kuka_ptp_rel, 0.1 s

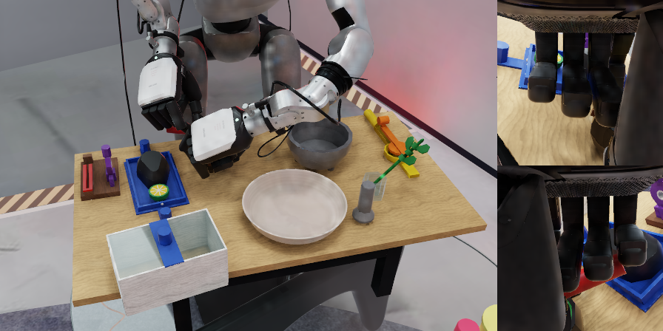R joints 39 -32 23 -33 -38 9 -58, 39 -125 246, 27 52 -81, 89 -46 0, 17, tips 5 96 210, -9 159 198, -14 78 131, -32 79 122, -51 87 115. L joints -86 22 -58 28 41 -44 -20, 89 -108 201, -66 17 -73, 26 97 -1, 44, tips -54 -84 192, -71 -180 185, -50 -79 119, -66 -78 108, -83 -83 96. Camera 949 -281 874, -76 22 -62, 28 96 0

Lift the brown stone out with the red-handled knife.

R: PTP_REL {A1 1.60, A2 -0.47, A3 -0.08, A4 -1.35, A5 -0.35, A6 -0.07, A7 -0.27}
R: GRIP(0.0)
L: PTP_REL {A1 -0.06, A2 -0.04, A3 -0.01, A4 0.11, A5 -0.01, A6 -0.06, A7 0.03}
L: GRIP(25.0)
